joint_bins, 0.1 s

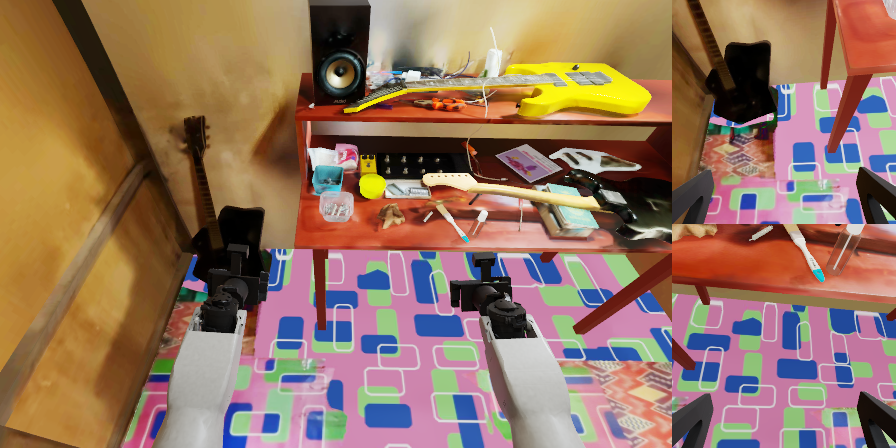R joints 6 -8 -1 98 1 -39 0, 592 -296 127, 78 -10 -61, 0 -99 15, 89. L joints -6 8 0 -98 1 39 0, 599 278 140, 80 5 -59, -2 -99 -11, 89. Torso joints -65. Base. Camera 158 57 855, 65 -1 -76, 0 -100 1

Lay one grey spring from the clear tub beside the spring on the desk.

128 128 128 128 128 128 128 252 128 128 128 128 128 128 128 252 128 132 128 126
